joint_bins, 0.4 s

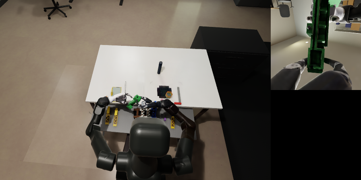R joints -58 -29 48 10 -116 11 -59, 437 53 307, 52 84 14, -85 52 2, 31, tips -10 84 173, -11 134 186, -17 88 124, -37 96 123, -56 103 119. L joints -43 35 -15 18 -34 17 -52, 462 123 230, -44 -90 -1, 89 -44 -5, 55, tips -11 84 167, -12 160 169, 6 108 114, 22 106 114, 43 109 112. Camera -90 49 1281, 53 3 -85, 6 -100 1

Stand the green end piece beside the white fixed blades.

128 128 128 128 128 128 128 0 128 128 128 128 128 128 128 128 128 128 128 128 128 128 128 127 133 110 120 112 124 144 153 128 128 128 128 128 128 128 128 128 128 128 128 128 128 128
